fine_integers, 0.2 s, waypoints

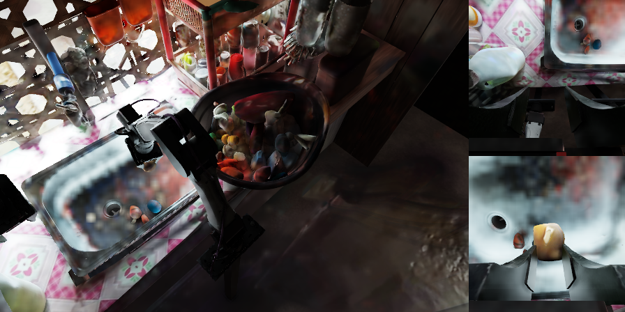R 409 -201 20, 37 2 -93, -21 -97 -10, 38. L 280 152 311, 45 0 -90, 0 -100 0, 59. Camera -199 -4 941, 38 -39 -84, -70 -71 2
40851,-20071,2034,-30032,3581,-5792,3783,27991,15174,31062,30545,-49,7181,5891

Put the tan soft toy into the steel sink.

44850,-20383,-4202,-29720,4369,-6874,3088,27972,15177,31064,30552,-56,7165,5800
